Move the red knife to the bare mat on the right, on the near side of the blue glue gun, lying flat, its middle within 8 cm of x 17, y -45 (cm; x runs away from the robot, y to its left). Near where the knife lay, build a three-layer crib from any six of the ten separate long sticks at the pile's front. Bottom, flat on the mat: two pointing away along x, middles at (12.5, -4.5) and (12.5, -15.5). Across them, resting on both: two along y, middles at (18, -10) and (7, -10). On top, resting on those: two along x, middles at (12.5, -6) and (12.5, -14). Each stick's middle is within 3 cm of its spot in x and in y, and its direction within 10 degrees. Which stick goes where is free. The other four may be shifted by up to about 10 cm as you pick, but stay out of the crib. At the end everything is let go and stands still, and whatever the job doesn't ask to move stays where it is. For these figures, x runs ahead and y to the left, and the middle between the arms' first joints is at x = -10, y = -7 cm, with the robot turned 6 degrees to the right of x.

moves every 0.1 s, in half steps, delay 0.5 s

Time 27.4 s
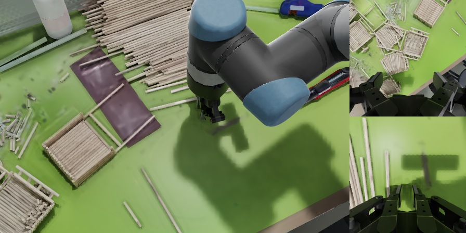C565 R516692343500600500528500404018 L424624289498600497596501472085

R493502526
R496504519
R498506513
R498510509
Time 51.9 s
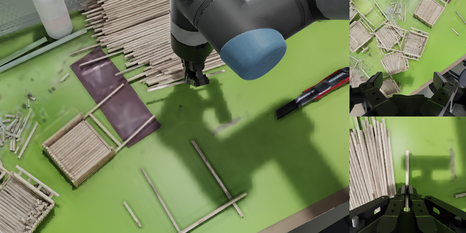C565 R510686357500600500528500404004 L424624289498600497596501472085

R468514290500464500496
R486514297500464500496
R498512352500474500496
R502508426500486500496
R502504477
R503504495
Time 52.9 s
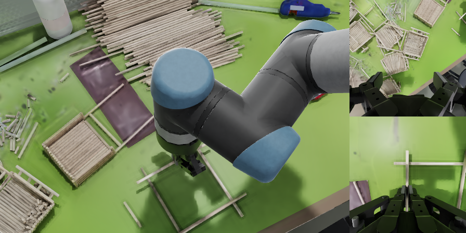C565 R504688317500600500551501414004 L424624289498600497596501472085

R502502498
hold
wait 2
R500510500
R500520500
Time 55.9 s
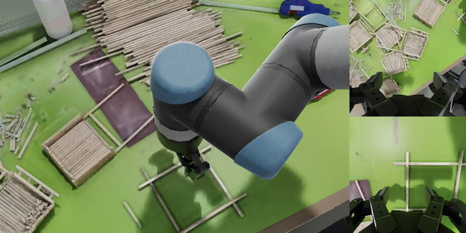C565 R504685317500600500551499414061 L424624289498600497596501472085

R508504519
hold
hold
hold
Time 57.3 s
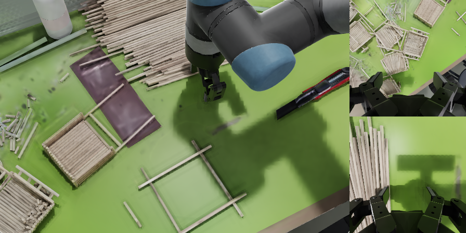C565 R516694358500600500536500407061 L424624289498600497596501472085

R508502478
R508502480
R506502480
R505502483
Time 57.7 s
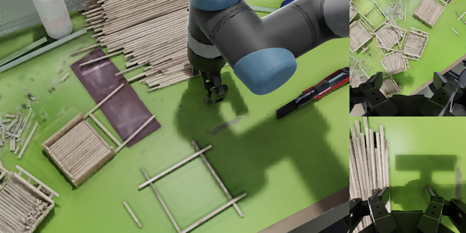C565 R517696357500600500536500407061 L424624289498600497596501472085

R505502483
R502486489500502500460
R501472496500502500460
R500474498500500500460
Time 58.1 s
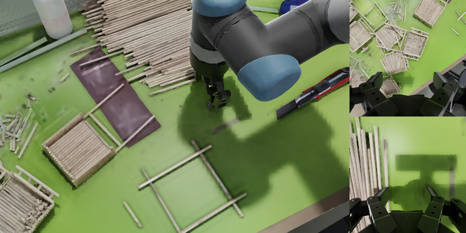C565 R518696355500600500536500407061 L424624289498600497596501472085

R500488498500500500475
R500498498500500500490
hold
hold
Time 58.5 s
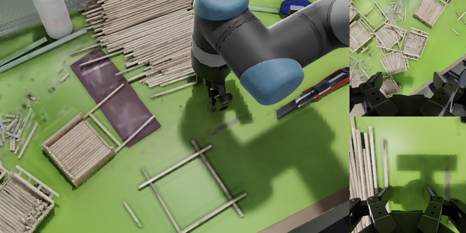C565 R519695353500600500535500406052 L424624289498600497596501472085

hold
hold
hold
R496500509
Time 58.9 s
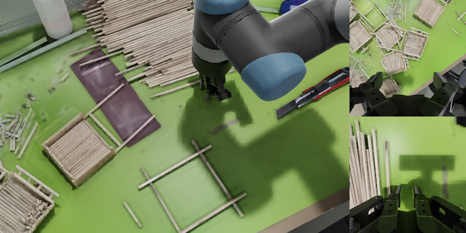C565 R519692353500600500535500406019 L424624289498600497596501472085

R492500520
R488500531500498500500
R490500531
R490502531
R494504522
R497508515
R501514506
R501518506
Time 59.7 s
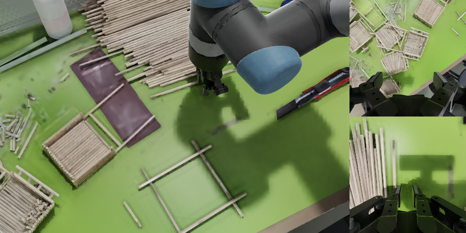C565 R517692357500600500535500406019 L424624289498600497596501472085

R503516504
R502512502
R502508500
R504506499
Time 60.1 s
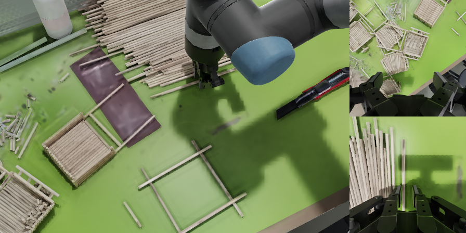C565 R516692360500600500536500407019 L424624289498600497596501472085

R504504499
R502504500
hold
hold
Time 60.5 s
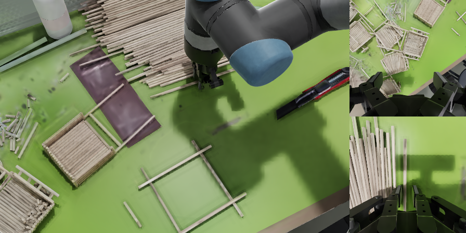C565 R515694361500600500536500407019 L424624289498600497596501472085

R500500500500498500481
R500500500500498500481
R500500500500498500482
hold
R500464500
R500428500
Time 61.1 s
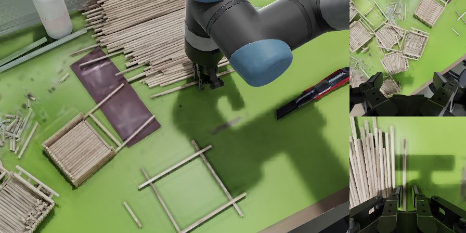C565 R516695360500600500536500407019 L424624289498600497596501472085

R500436502
R500470502
hold
hold
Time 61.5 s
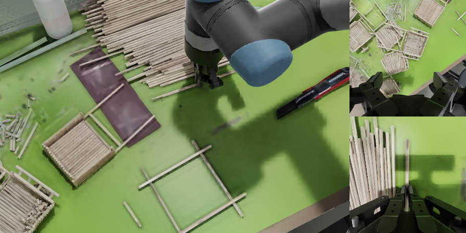C565 R516694360500600500537500407005 L424624289498600497596501472085

hold
hold
R498498498500498500496
R491498487500488500496
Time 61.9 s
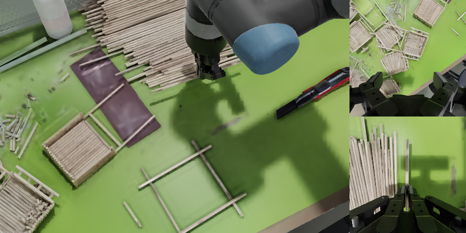C565 R516686360500600500537500407005 L424624289498600497596501472085

R482498471500474500496
R473500452500458500496
R466500437500448500496
R461500424500436500496
R461500412500428502496
R461502404500420502496
R464502397500416500496
R465502393500414500496
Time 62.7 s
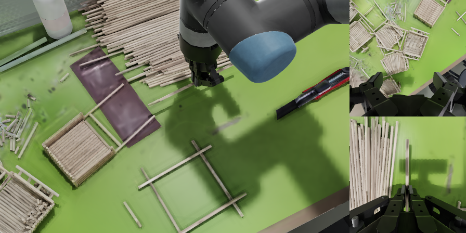C565 R513686355500600500552499415005 L424624289498600497596501472085

R471502390500414500496
R477502390500414500496
R482502396500418500496
R487502403500422500496
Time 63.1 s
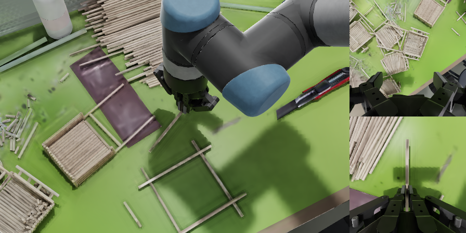C565 R506686340500600500584500446005 L424624289498600497596501472085

R493502412500430500496
R497502421500438500496
R500502435500448500496
R500502449500460502496
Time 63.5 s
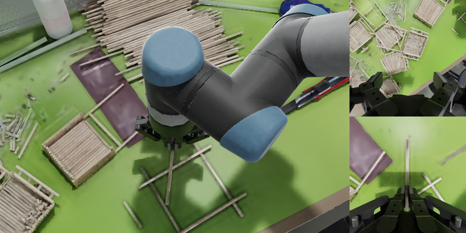C565 R501687321500600500600500497005 L424624289498600497596501472085

R500500467500476502496
R501500484500490500496
R501500494
hold
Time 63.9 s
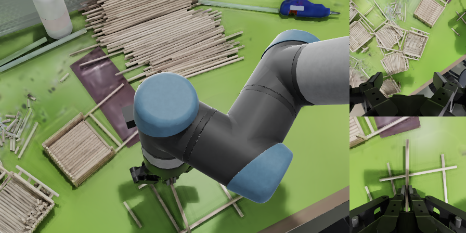C565 R500687306501600500592500538005 L424624289498600497596501472085

hold
hold
hold
R500510498
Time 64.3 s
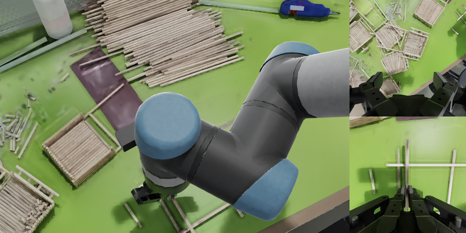C565 R500687301500600500586500551005 L424624289498600497596501472085

R500518500
R500526500
R500522500
R502516500
R502510500
R504506497500500500514
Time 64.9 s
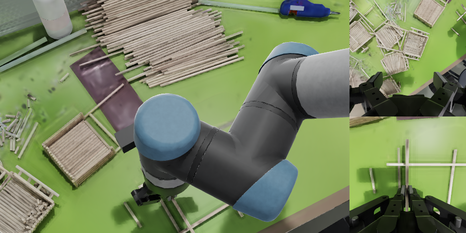C565 R500688301500600500586500551005 L424624289498600497596501472085

R502506498500500500512
R504492499500500500526
R502480500500500498515
R502460500500500500540
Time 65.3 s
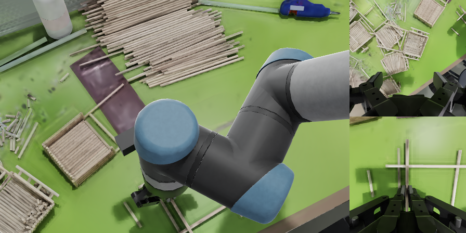C565 R499691301500600500586500551005 L424624289498600497596501472085

R498450500500500500532
R498462502500500500530
R498482502500502500517
R498498502500502500505
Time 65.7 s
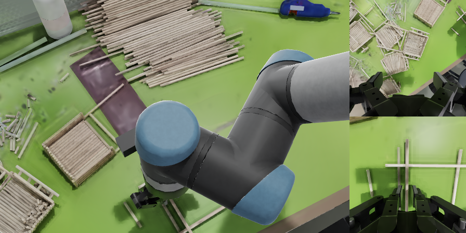C565 R499691300500600500586500551017 L424624289498600497596501472085

hold
hold
hold
hold
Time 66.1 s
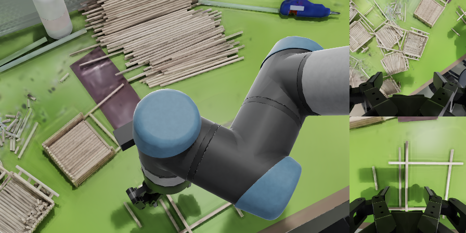C565 R500684300500600500586500552059 L424624289498600497596501472085

R501500506500502500500
R501502516500512500500
R500504531500526500500
R501508547500542500500
R502510563500554500500
R506510576500564500500
R510512586500572500500
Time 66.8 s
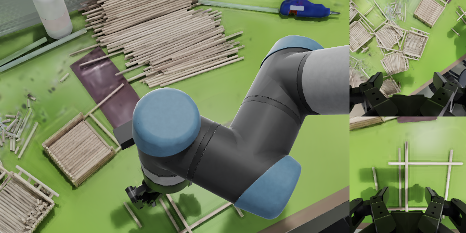C565 R500684300500600500586500551062 L424624289498600497596501472085

R514514593500578500500
R519516598500584500500
R523514599500586500500
R527516601500586500500
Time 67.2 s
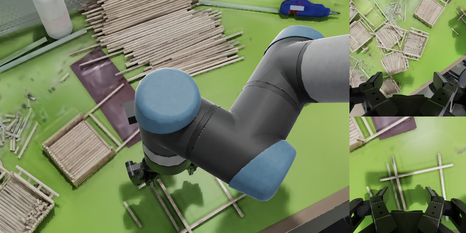C565 R500685309500600500596500526062 L424624289498600497596501472085

R531516600500586500500
R534516595500582500500
R537514589500578502500
R537514578500570502500
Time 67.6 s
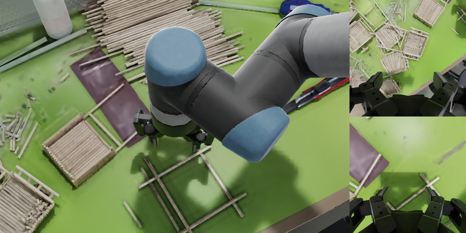C565 R503687326500600500597500478062 L424624289498600497596501472085

R536514569500562500500
R531512555500552498500
R522508541500538500500
R515506526500524500500
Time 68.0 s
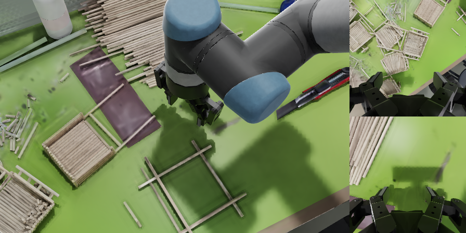C565 R509690343500600500573500432062 L424624289498600497596501472085

R507504513500510500500
R503504504
hold
hold
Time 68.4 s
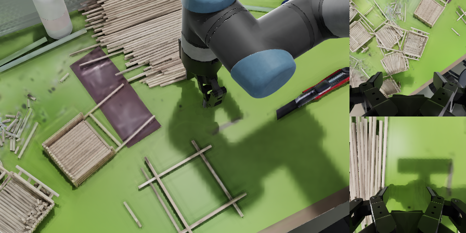C565 R515692354500600500543500410062 L424624289498600497596501472085

hold
hold
hold
R511504504
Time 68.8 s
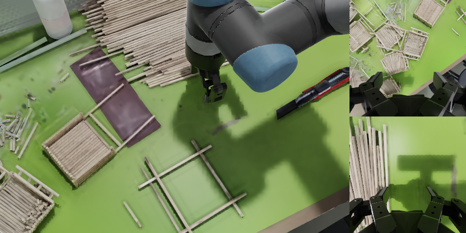C565 R516692357500600500536500407062 L424624289498600497596501472085

R522508508
R529512511
R524510508
R513514502
R506516499
R504512489
R509506482
R510502478
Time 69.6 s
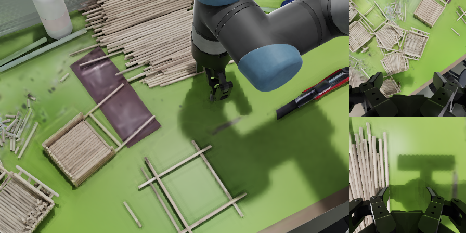C565 R519694358500600500536500407062 L424624289498600497596501472085

R508502480
R506502480
R506502480
R506500480
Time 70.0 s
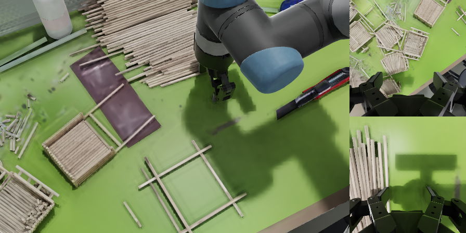C565 R520696358500600500536500407062 L424624289498600497596501472085

R505500483
R505500483
R500486490500500500460
R499470496500500500460
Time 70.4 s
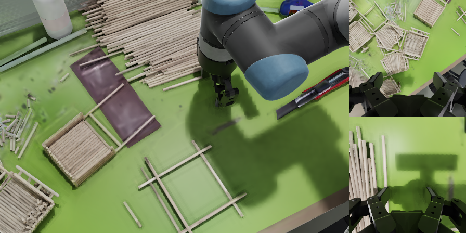C565 R522696356500600500536500407062 L424624289498600497596501472085

R498472498500500500460
R500486498500498500474
R500498498500498500490
hold
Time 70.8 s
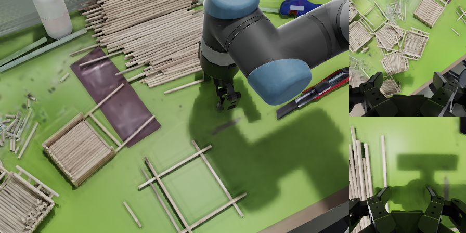C565 R523696354500600500536500407061 L424624289498600497596501472085

hold
hold
R496498509
R490498520
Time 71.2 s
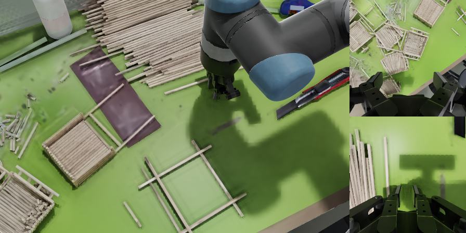C565 R522692354500600500536500407019 L424624289498600497596501472085

R487500529
R488502531
R490502532
R490500531
R492502522
R495506515
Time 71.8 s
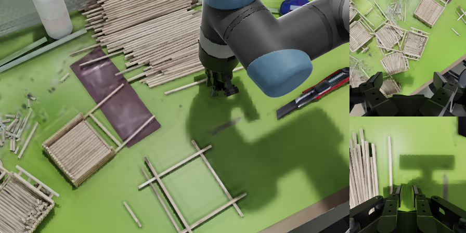C565 R521692356500600500536500407019 L424624289498600497596501472085

R500512508
R501516504
R500514502
R500512500
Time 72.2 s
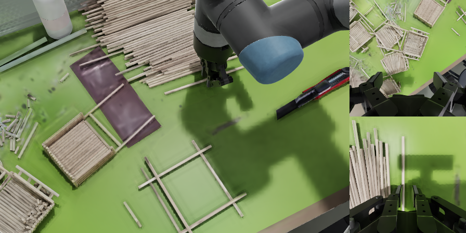C565 R519692361500600500537500407019 L424624289498600497596501472085

R502506500
R502504500
hold
hold
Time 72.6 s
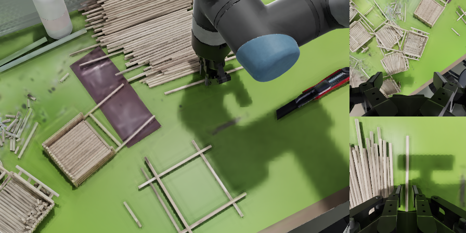C565 R519694362500600500537500407019 L424624289498600497596501472085

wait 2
R500502500500500500481
R500500500500500500481
R500500500500500500482
R500498500
R500462500500500500495
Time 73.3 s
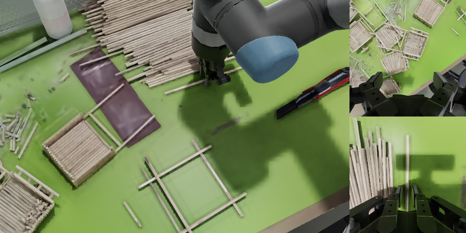C565 R519695363500600500537500407019 L424624289498600497596501472085

R500426500500500500495
R500434502
R499470504
R499496504
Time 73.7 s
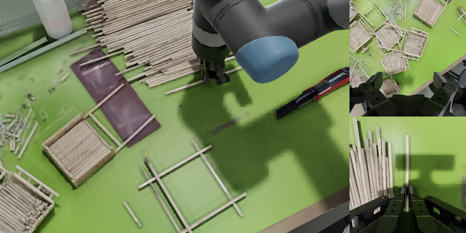C565 R519695362500600500537500407005 L424624289498600497596501472085

R498496502
R498496502
R498496502
R498496502
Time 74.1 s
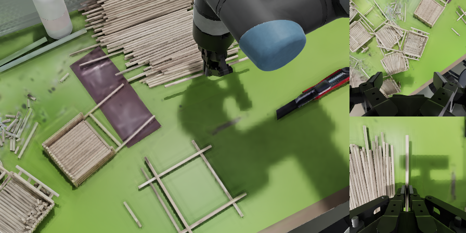C565 R519686362500600500537500407005 L424624289498600497596501472085

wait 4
R498500498500498500495
R496500489500490500495
R493500475500478500495
R490500459500466500495
R488500447500456500495
R488500437500446500495
R488502427500438500495
R489504419500432500495
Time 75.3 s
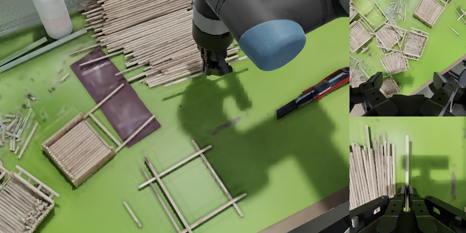C565 R519685362500600500540500408005 L424624289498600497596501472085

R491504412500428500495
R495504409500424500495
R497504409498422498495
R499506409498420498495
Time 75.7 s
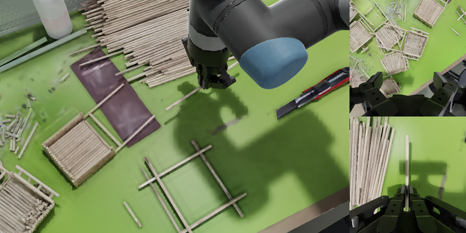C565 R517685353500600500564500423005 L424624289498600497596501472085

R503506412500422498495
R508508413500424500495
R511506419500428500495
R512508424498432500495
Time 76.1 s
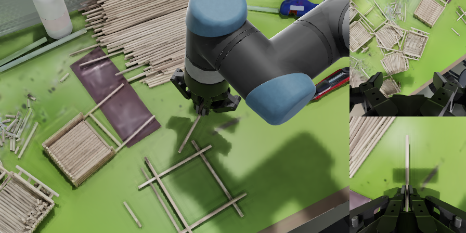C565 R515685338500600500591500458005 L424624289498600497596501472085

R514506432500440500495
R511508441500448500495
R511506451500458500495
R509506464498468500495
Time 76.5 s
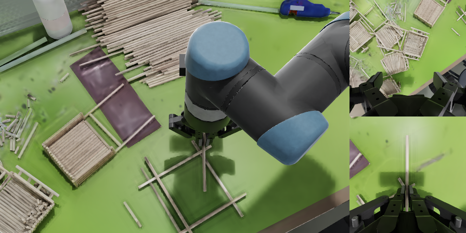C565 R515686325500600500600500500005 L424624289498600497596501472085

R508504476498480500495
R506504487500490498495
R504504491
R503504493
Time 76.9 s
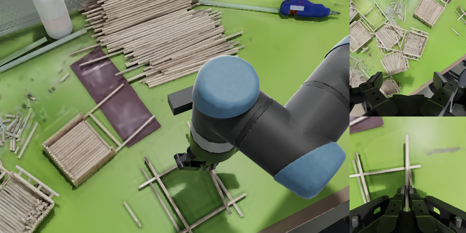C565 R517686312500600500591500541005 L424624289498600497596501472085

R501504496
R501504496
R501504496
R502504498
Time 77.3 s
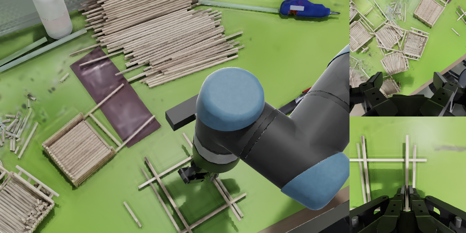C565 R518687309500600500586500551005 L424624289498600497596501472085

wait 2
R502512498
R502524498
R502530500
R500520500
R500512500
R500504500500500500514
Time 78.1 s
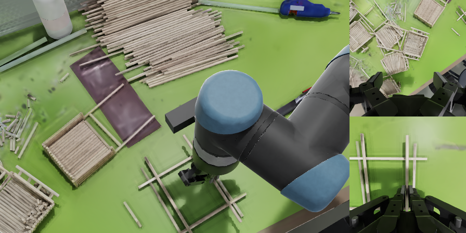C565 R518687308500600500586499552005 L424624289498600497596501472085

R500502500500500500512
R500488500500500500525
R500476500500500500514
R500432500500500502540
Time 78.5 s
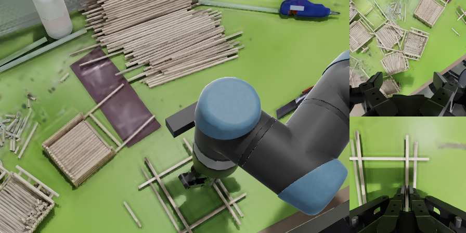C565 R518691308500600500586499552005 L424624289498600497596501472085

R498396502500500502540
R496368503500500502540
R497368505500500500540
R497368505500500502529
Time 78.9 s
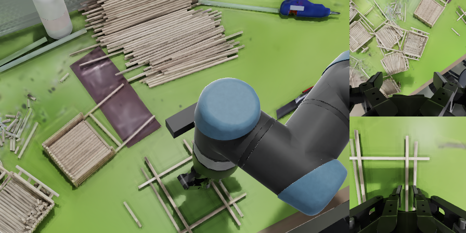C565 R518691308501600500586499552024 L424624289498600497596501472085

R497368505500500502516
R498414502
R498460502
R498496502
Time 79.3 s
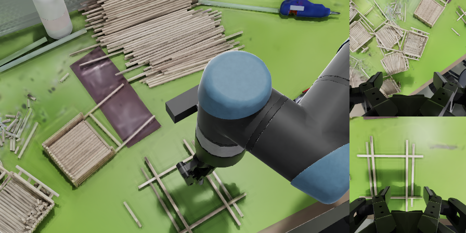C565 R519674308501600499586500552062 L424624289498600497596501472085

R498496502
R498496502
R498496502
hold
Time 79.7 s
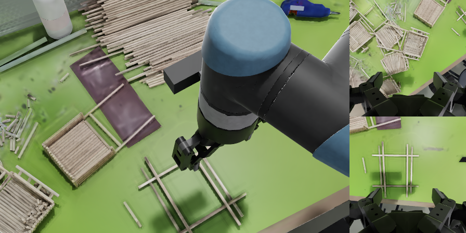C565 R518655308500600499586500552085 L424624289498600497596501472085

hold
hold
hold
hold
